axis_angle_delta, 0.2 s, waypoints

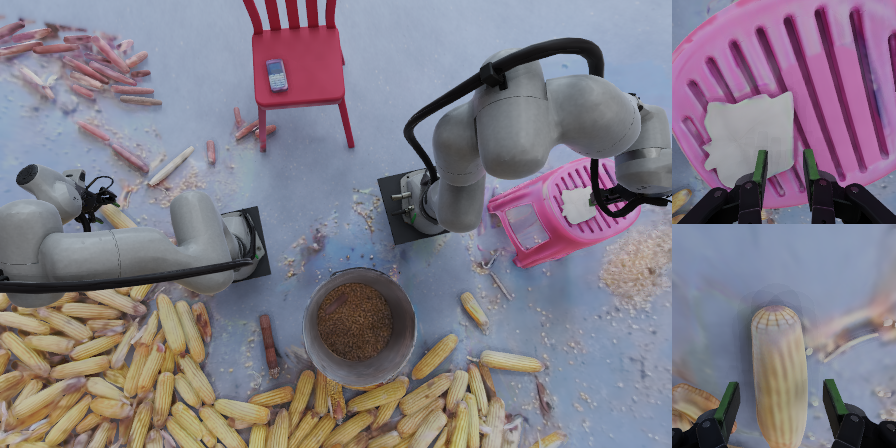R -283 -771 40, 11 8 -99, -59 81 0, 76. L 115 735 355, 0 0 -100, 18 98 0, 36. Camera 220 -47 1388, -20 5 -98, 23 97 0

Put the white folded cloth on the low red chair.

right position: -0.3 -0.3 -1.6; rotation: -0.58 0.77 0.28 0.5; gripper: 7.6
left position: 0.0 0.2 -1.6; rotation: -0.29 -0.06 0.96 0.5; gripper: 3.6
